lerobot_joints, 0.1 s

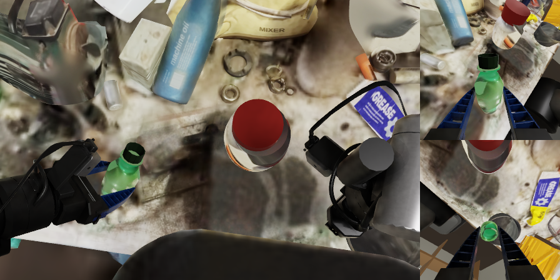R joints -60 -71 73 -133 -68 78 -61, 233 -203 153, 0 0 -100, 76 -64 0, 40. L joints -22 82 -80 -116 -81 9 -52, 240 185 73, 39 -61 -69, -67 -70 24, 57. Camera 130 5 928, 23 3 -97, 13 -99 0
{"right_j1.pos": -60.4, "right_j2.pos": -70.6, "right_j3.pos": 73.2, "right_j4.pos": -133.3, "right_j5.pos": -67.5, "right_j6.pos": 77.6, "right_j7.pos": -60.6, "right_grip.pos": 39, "left_j1.pos": -22.3, "left_j2.pos": 81.6, "left_j3.pos": -80.0, "left_j4.pos": -115.8, "left_j5.pos": -81.3, "left_j6.pos": 8.8, "left_j7.pos": -52.3, "left_grip.pos": 55}

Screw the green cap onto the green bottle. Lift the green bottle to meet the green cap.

{"right_j1.pos": -64.5, "right_j2.pos": -62.4, "right_j3.pos": 72.3, "right_j4.pos": -132.2, "right_j5.pos": -69.2, "right_j6.pos": 82.9, "right_j7.pos": -55.9, "right_grip.pos": 28, "left_j1.pos": -15.5, "left_j2.pos": 71.1, "left_j3.pos": -82.6, "left_j4.pos": -113.7, "left_j5.pos": -85.3, "left_j6.pos": 28.3, "left_j7.pos": -43.5, "left_grip.pos": 46}
